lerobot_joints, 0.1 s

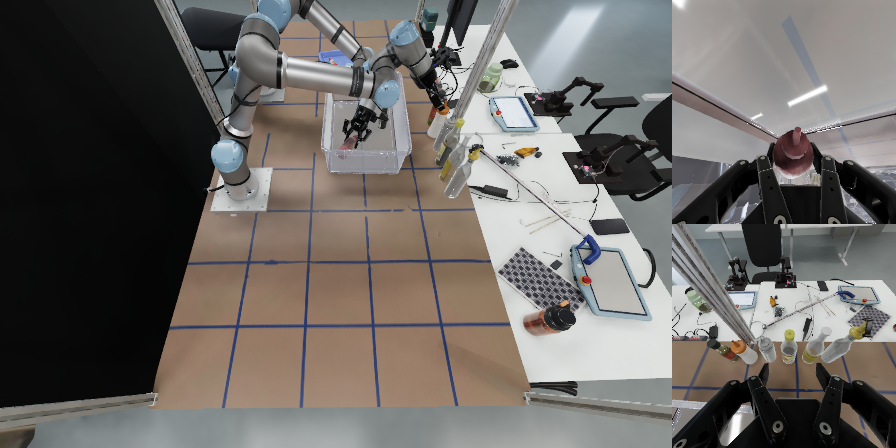R joints 92 -63 73 -140 -91 1, 823 -212 332, 64 0 -77, 1 -100 0, 75. L joints -111 -130 -83 -70 46 -72, 493 -166 80, -40 -58 -71, 83 -56 0, 55. Camera 436 -1116 995, -1 49 -87, 100 0 -1
{"right_j1.pos": 92.4, "right_j2.pos": -63.0, "right_j3.pos": 73.3, "right_j4.pos": -139.7, "right_j5.pos": -91.3, "right_j6.pos": 1.4, "right_grip.pos": 86, "left_j1.pos": -111.5, "left_j2.pos": -130.0, "left_j3.pos": -83.4, "left_j4.pos": -69.6, "left_j5.pos": 45.6, "left_j6.pos": -72.1, "left_grip.pos": 62}

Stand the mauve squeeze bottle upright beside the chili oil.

{"right_j1.pos": 92.4, "right_j2.pos": -63.0, "right_j3.pos": 73.3, "right_j4.pos": -139.7, "right_j5.pos": -91.3, "right_j6.pos": 1.4, "right_grip.pos": 86, "left_j1.pos": -107.5, "left_j2.pos": -125.8, "left_j3.pos": -74.6, "left_j4.pos": -84.4, "left_j5.pos": 46.5, "left_j6.pos": -62.8, "left_grip.pos": 17}
